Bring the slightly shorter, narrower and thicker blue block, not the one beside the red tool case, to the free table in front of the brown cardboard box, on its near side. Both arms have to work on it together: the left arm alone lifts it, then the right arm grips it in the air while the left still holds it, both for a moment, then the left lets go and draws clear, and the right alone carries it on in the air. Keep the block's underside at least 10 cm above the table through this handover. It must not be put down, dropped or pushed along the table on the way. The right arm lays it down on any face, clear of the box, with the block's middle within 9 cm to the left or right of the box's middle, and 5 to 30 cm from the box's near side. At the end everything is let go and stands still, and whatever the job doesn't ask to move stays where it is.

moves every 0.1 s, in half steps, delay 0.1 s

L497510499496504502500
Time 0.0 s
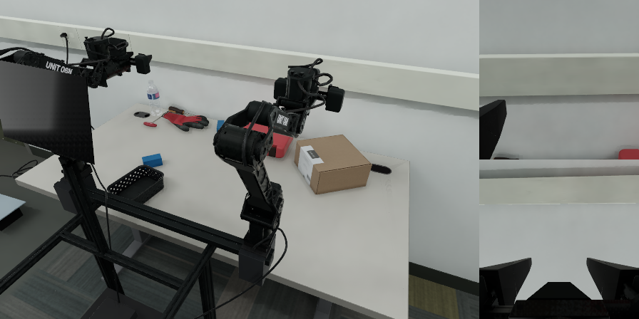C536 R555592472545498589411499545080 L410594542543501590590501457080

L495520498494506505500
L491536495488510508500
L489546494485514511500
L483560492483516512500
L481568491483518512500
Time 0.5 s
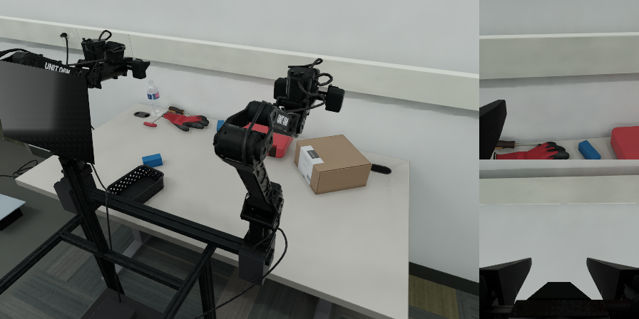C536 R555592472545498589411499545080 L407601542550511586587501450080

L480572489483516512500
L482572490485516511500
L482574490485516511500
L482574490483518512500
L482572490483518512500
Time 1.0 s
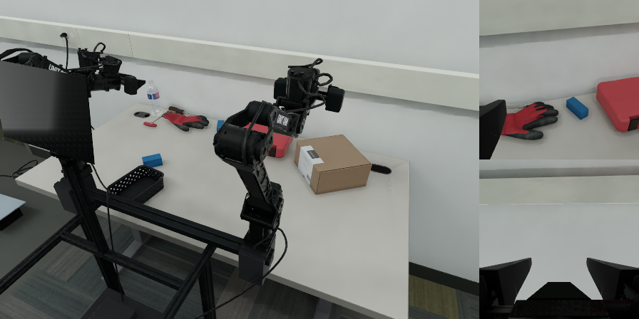C536 R555592472545498589411499545080 L402618539559526576579501438080

L481572491483516512500
L482572490485516511500
L482574490483516512500
L484574490483516512500
L483572492483516512500
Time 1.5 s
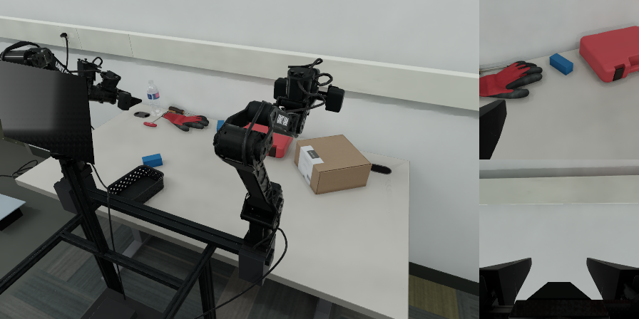C536 R555592472545498589411499545080 L397636537566542562569499428080

L485572491485516511500
L485572491485516511500
L487572491485516511500
L490572492483516512500
L490574492483516512500
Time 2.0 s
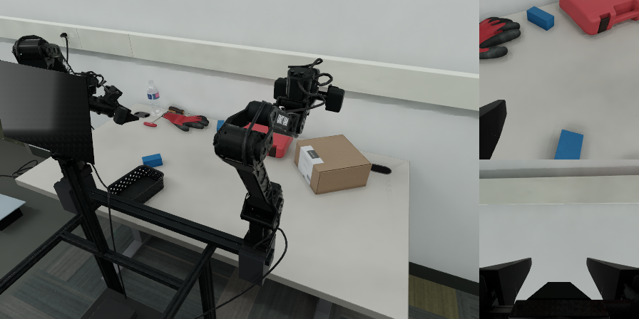C536 R555592472545498589411499545080 L393653534569556546558495419080

L490574492483516512500
L490574492485516511500
L492572493485516511500
L496574491483516512500
L497574493483516512500
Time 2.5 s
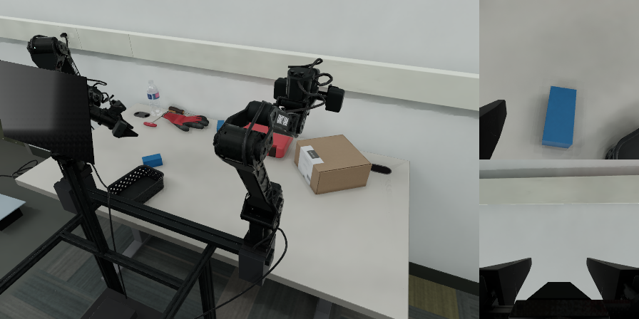C536 R555592472545498589411499545080 L391671532568567528547489412080

L499572494485516511500
L499568494485514511500
L502546495490510507500
L504536498493506503500
L506534499495504502500
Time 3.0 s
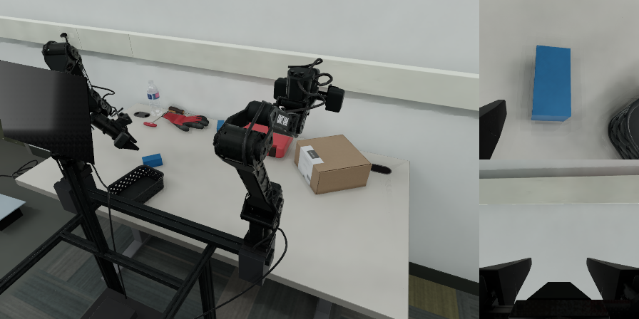C536 R555592472545498589411499545080 L391687531565575512538482409080

L507534497496504502500
L505528498497504503500
L504522498
L504516498
L504514500
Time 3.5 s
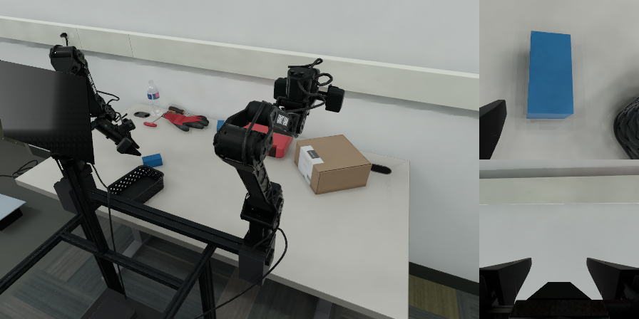C536 R555592472545498589411499545080 L392693530564577509536481409080

L504514498
L505512498
L504512498
L504512498
L504508498
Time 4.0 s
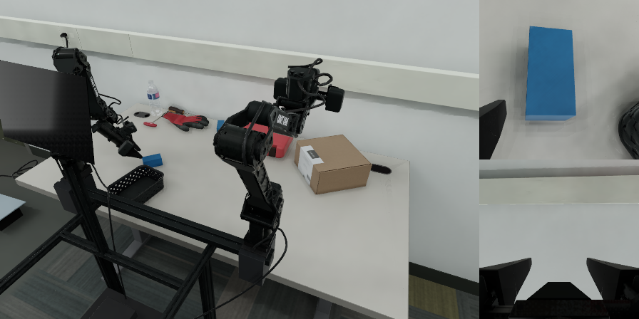C536 R554592472545498589411499545080 L393696530564577509536481408080

L503504497
hold
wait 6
L496496511500500500485
L494492520500500500485
L502514523500498500482
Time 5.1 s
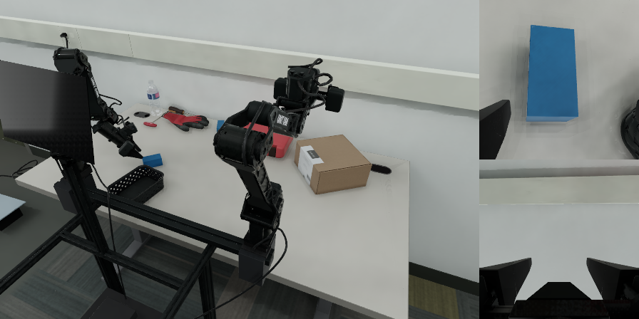C536 R554592472545498589411499545080 L393696531564577509536481409071

L511536519502498499489
L511530510502498499494
L510524507
L511526504
L511526504
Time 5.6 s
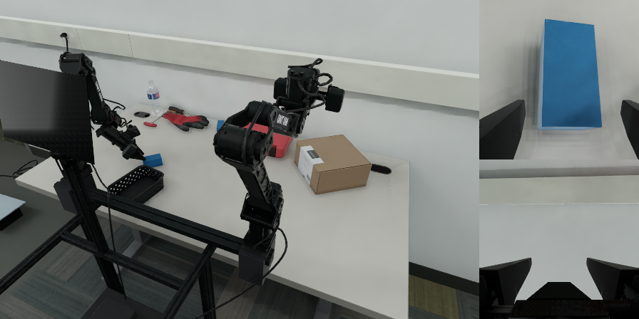C536 R554592472545498589411499545080 L394703533564577510537481409057

L508522503
L506516504
L505512502
L505510502
L505512502
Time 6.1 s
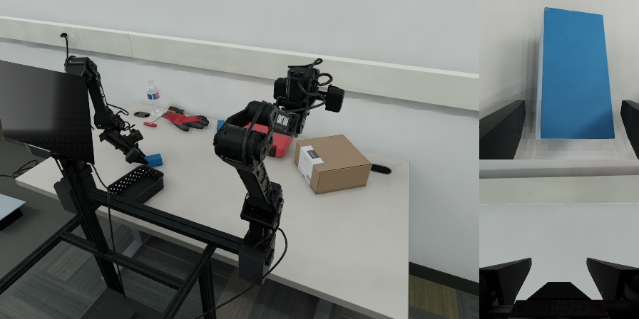C536 R554592472545498589411499545080 L396708534564577510537481409057

L505510502
L503510503
L502506504500500500485
L501504502500500500485
L502500504500500500472
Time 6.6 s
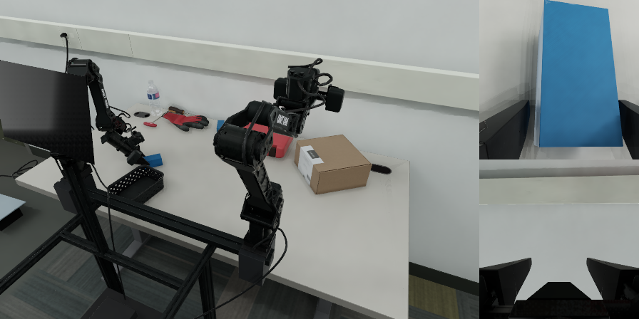C536 R554592472545498589411499545080 L397710534563577510537481409044

L503500501500500500480
L501500502500500500481
L500500500500500500481
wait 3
L500486500
L502474499
L504454500
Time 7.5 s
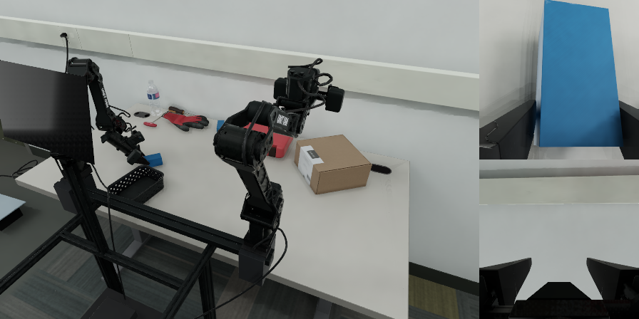C536 R554592472545498589411499545080 L397707534563577510537481409044

L509438496
R496506502497494499500 L516432493500504500490
R492512502495490498500 L523432487500506500490
R492514502492488497500 L524438489500506500490
R486520504489482496500 L529442487500510500490
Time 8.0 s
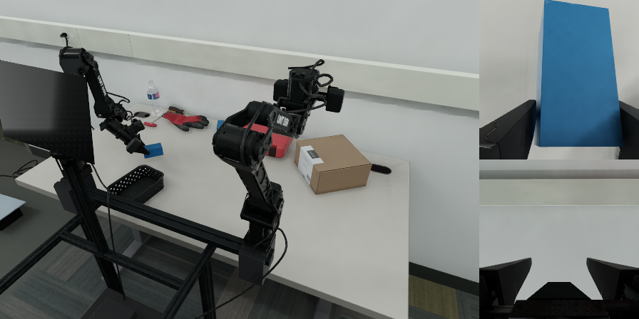C536 R553594472540500592408501540080 L401692532564577508534481408044

R483526506487478495500 L536442483500514500490
R483526506487478495500 L536450482500512500490
R478538505485476496500 L540456482502514499490
R468548508482470495500 L547456478500516500490
R475536507488478497500 L535470484500512500490
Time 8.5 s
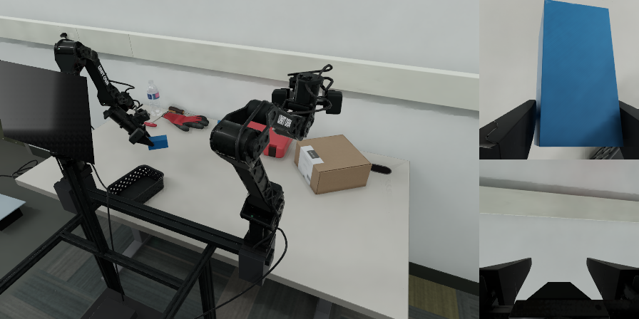C536 R548602473519510598402508519080 L411680528564577500523481404044

R475538507487476495500 L536472483500514500490
R468548508484470494500 L545470479502516499490
R460558509481464493500 L560466473502520499490
R459556512481464491500 L560470473500520500490
R461556511479466492500 L561472474500520500490
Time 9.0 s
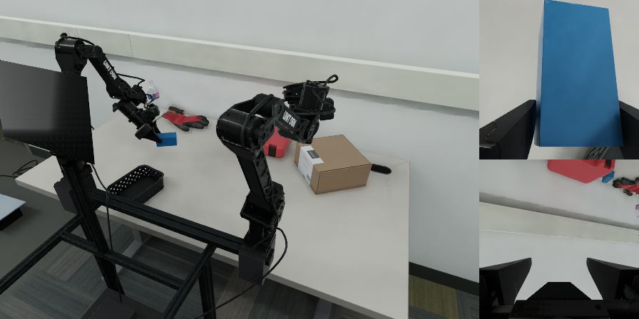C536 R540614476495524597401513492080 L422673522563577490509481402044

R461556511480464494500 L564474471499520498490
R460556509480464494500 L564478471502520499490
R458554510481464493500 L564480471502520499490
R459556512481466491500 L564482471500520500490
R459556512481466491500 L564486471500520500490
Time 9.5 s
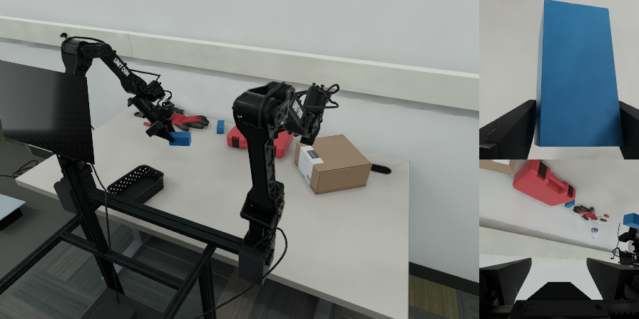C536 R530627478471539587409515462080 L436668516561577481493481402044

R457554513480464494500 L564488471500520500490
R457554511480464494500 L565490470500520500490
R457552513480464494500 L565492468500520500490
R457552513481466491500 L565492468499518498490
R457552513481466491500 L565492470499518498490
